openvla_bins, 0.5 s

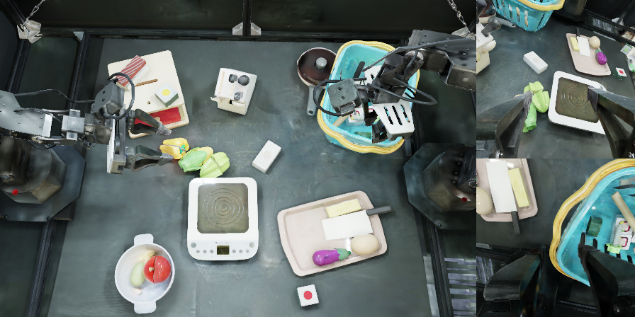R 269 -54 793, -4 51 86, -13 -86 50, 33. L -140 -26 778, 92 11 37, 17 75 -64, 60. Camera 895, 1 -37 -93

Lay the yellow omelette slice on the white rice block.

96 215 143 151 129 112 143 128 128 128 128 128 128 255
